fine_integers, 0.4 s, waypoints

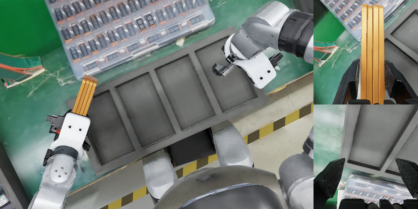R 257 -155 95, 1 0 -100, -40 92 0, 82. L 246 226 119, 68 -19 -71, -56 -75 -34, 32. Camera 174 20 741, 6 4 -100, -32 -95 -6
25678,-15475,9452,-6353,30698,50,8153,24605,22574,11932,-26184,10651,-11630,3234

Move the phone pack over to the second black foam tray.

25676,-15485,9450,-6359,30698,40,8217,25397,31334,11448,-29484,6745,-10210,0
